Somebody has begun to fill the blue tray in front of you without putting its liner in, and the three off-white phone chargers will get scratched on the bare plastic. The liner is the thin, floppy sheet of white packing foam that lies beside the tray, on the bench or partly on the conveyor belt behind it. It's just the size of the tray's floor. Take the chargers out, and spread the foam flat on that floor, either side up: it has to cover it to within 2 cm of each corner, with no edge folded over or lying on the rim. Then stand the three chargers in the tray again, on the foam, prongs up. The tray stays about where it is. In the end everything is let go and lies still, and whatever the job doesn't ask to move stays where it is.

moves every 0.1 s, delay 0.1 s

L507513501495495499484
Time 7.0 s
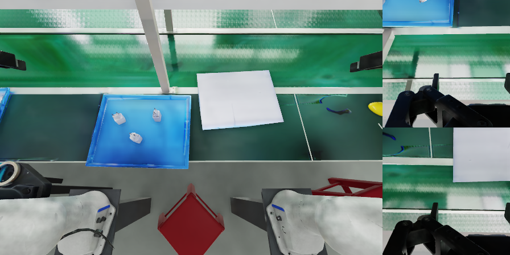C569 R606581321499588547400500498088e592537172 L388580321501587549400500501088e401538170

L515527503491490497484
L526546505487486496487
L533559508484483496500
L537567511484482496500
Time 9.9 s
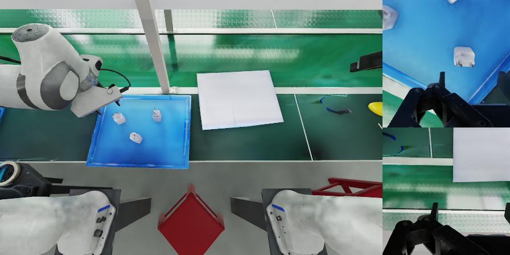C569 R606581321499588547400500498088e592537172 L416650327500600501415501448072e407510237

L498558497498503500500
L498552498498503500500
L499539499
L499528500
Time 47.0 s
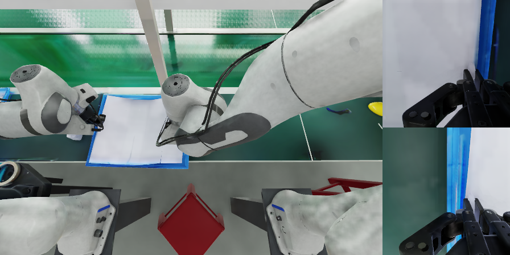C569 R489671310500600499400500504009e564525270 L396670318500600500400500504009e401512252

R502498500
R502499500
R502499499
R502500499
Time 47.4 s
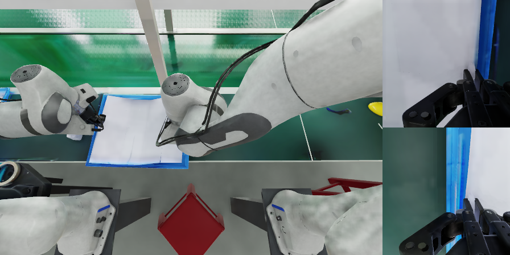C569 R489670310500600500400500504009e564525270 L396670318500600500400500504009e401512252

R502500499
R502500499
R502500499
hold
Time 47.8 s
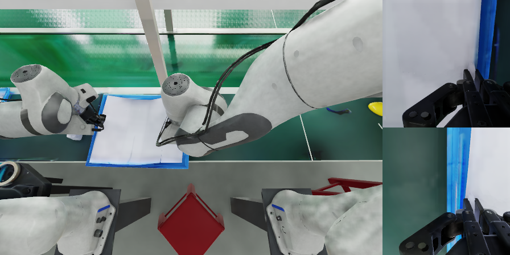C569 R489670310500600500400500504009e564525270 L396670318500600500400500504009e401512252

hold
hold
hold
hold
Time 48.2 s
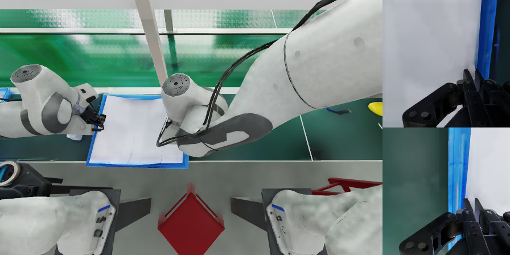C569 R489670310500600500400500504009e564525270 L396670318500600500400500504009e401512252

hold
R500504498 L501503501500501500492
R500507498499501500492 L501507502
R500510498 L501509502
R499511499 L501511503
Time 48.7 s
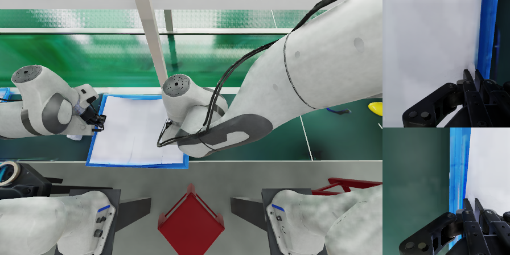C569 R490670309501600499400501504009e564525270 L396670318500600499400500504009e401512253

R497511500500501501514 L501509504500502500514
R496510500500501501511 L501507504500502500511
R494508501500501501511 L502504505500501500512
R495507501 L501502506
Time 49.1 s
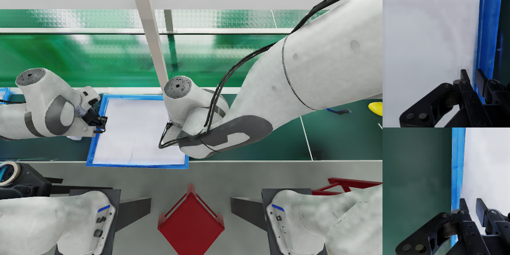C569 R490671309501600500400501504020e564525270 L397673317500600499400500505019e401513255

R495504501 L501498507
R496502501 L501495507
R496487501 L501480506
R496473501 L501464504
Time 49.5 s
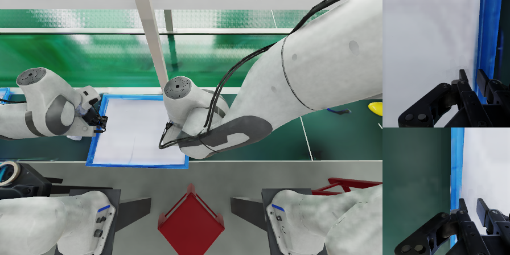C569 R490671309500600500400500505021e564525269 L397672318500600499400500505020e401513254

R498451501 L499443502500500500540
R503433500499499499500 L498427501501500500540
R520427501498498499540 L479429502501500500540
R535427501498498499540 L461438502501499500540
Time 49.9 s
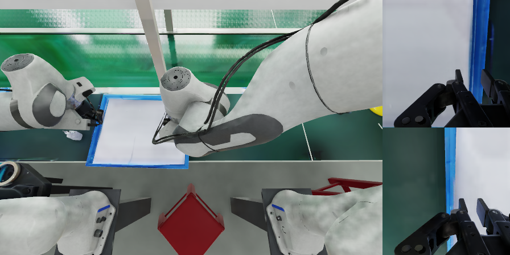C569 R489660310499600501400499506022e568521263 L396660320500600499400500505036e402510243

R555441501498498499536 L442461502500499500532
R569455500498498498527 L431480504500500499523
R576468499498497498518 L436494504499501499514
R578474498498497499509 L444500505498501499506
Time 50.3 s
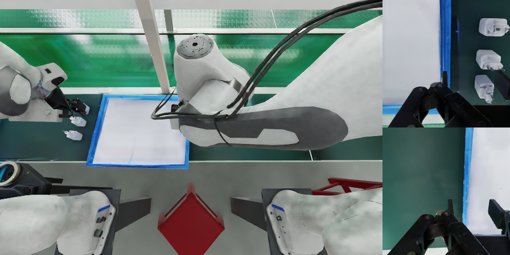C569 R501643313500600501400500505056e578513249 L381648321499600502400499502070e401510230

R568479497 L465502505497502499500
R558482496 L482502505497502499500
R537487493 L493501504497502499500
R520492492 L497500502498502499500
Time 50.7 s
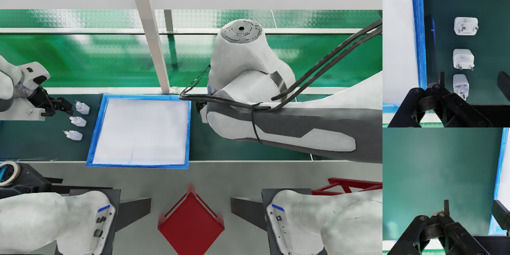C569 R521638315500600501400500504061e585510237 L370648322498600502400498501072e399510234

R508496491 L498499501498502499500
R503498492497498500500 L498498500498502499500
R501498493497498500500 L499498500498502499500
R500498494497498500500
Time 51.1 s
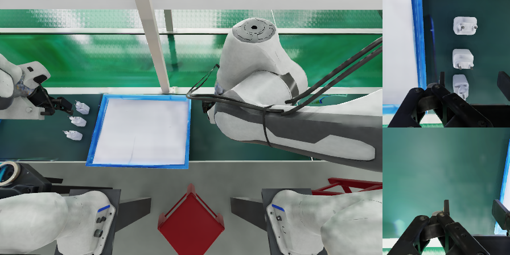C569 R524636315501600502400500504061e587510233 L369648323499600500400499502072e399510235

R500498495
R500498497
R500498499
hold
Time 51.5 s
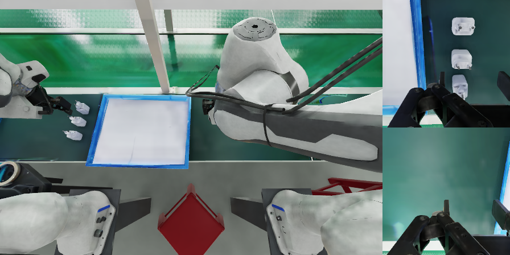C569 R524636313500600499400500502061e587510232 L369648323499600499400499503072e399510235

hold
hold
hold
hold
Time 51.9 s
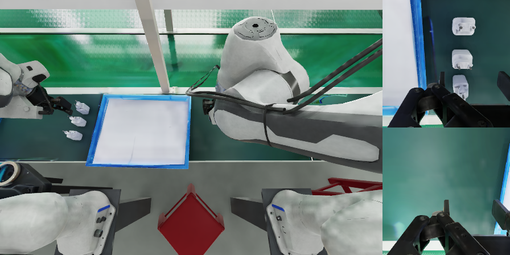C569 R525636313501600499400501502061e587510232 L369648323499600499400499503072e398510236

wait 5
L500514501
L499528501
L499546502501501499500
L499559503
L500558501
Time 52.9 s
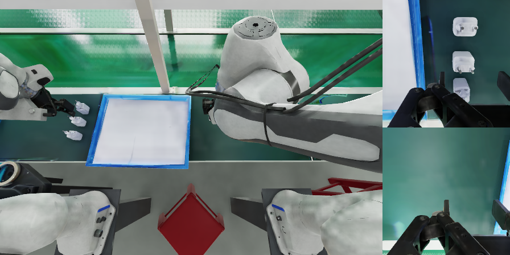C569 R524636313500600499400500502061e587510232 L369654323500600499400500503072e397510241

L499551501
L499538501
L498527503
L498517505
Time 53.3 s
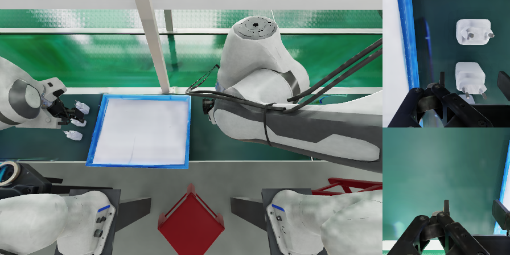C569 R524636313500600499400500502061e587510232 L369669322501600498400501504072e394513256

L498511506
L499507506
L500505505
L501504505502501501460
